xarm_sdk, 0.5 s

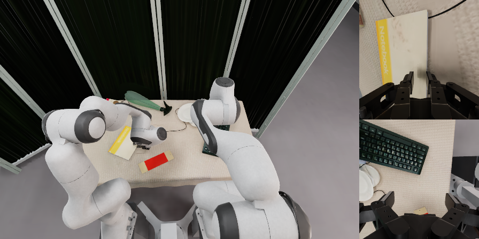R 336 -249 305, 0 0 -100, -100 3 0, 85. L 407 181 29, 26 54 -80, -34 -72 -60, 22. Camera -190 -49 1152, 57 -4 -82, -5 -100 1
right.set_servo_cartesian([335.9, -248.7, 305.1, -179.8, 0.3, -91.8])
right.set_gripper_position(849)
left.set_servo_cartesian([407.2, 181.1, 28.7, -143.2, 0.1, -25.4])
left.set_gripper_position(219)

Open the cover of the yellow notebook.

left.set_servo_cartesian([411.9, 192.0, 57.2, -143.2, 0.0, -25.5])
left.set_gripper_position(221)
